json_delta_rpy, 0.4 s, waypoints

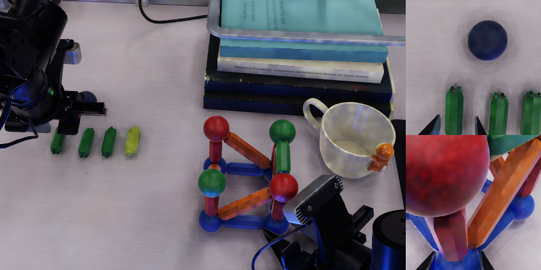R 302 -92 19, 62 68 -38, 74 -67 0, 34. L 422 228 37, 34 1 -94, 3 -100 0, 28. Camera -41 -26 609, 63 6 -77, 10 -100 0

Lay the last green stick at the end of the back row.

{"right": {"position": {"x": -0.2, "y": 0.1, "z": 0.0}, "rotation": {"roll": 0.0, "pitch": 0.0, "yaw": 0.1}, "grip": 0.00}, "left": {"position": {"x": -22.0, "y": -63.3, "z": 80.3}, "rotation": {"roll": -2.8, "pitch": 0.2, "yaw": -0.1}, "grip": 0.34}}
